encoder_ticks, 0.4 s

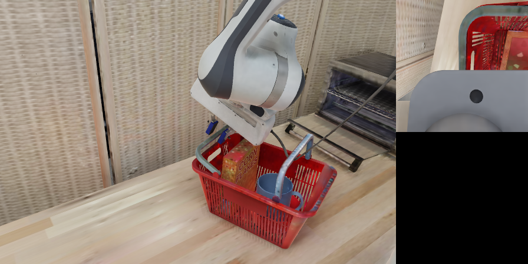R joints 16 0 3 -155 46 178 87, 457 95 179, 36 14 -92, -86 -35 -38, 24. Camera -89 518 570, 72 -49 -49, -55 -84 2
2231,2054,2079,283,2566,4071,3043,24

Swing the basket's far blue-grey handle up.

2184,2075,2042,368,2070,3815,3458,26
